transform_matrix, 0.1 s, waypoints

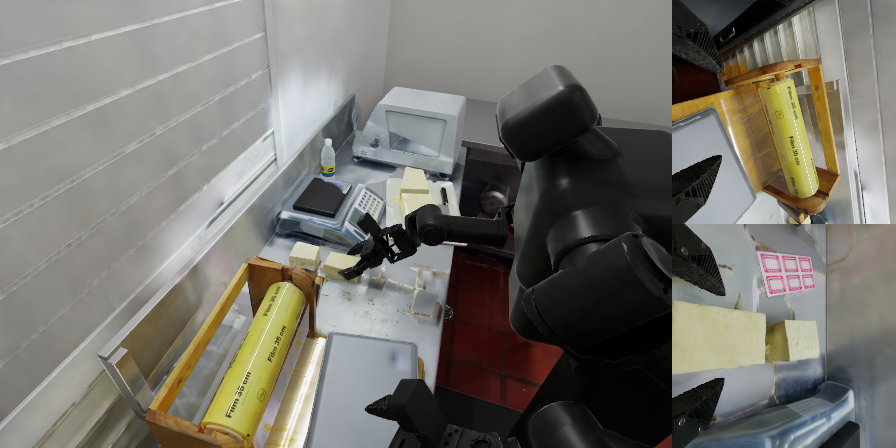R 471 -244 34, 77 1 -64, 1 -100 -1, 95. L 269 343 259, 79 -19 -59, -25 -97 -2, 95. Camera 199 601 888, 26 -75 -61, -94 -33 1
right matrix: 0.642 0.012 0.766 0.471 0.003 -1.000 0.013 -0.244 0.767 -0.006 -0.642 0.034; gripper: 0.095
left matrix: 0.565 -0.252 0.786 0.269 -0.163 -0.968 -0.193 0.343 0.809 -0.019 -0.587 0.259; gripper: 0.095

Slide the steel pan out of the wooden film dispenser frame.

right matrix: 0.640 0.024 0.768 0.466 0.012 -1.000 0.021 -0.246 0.768 -0.004 -0.641 0.043
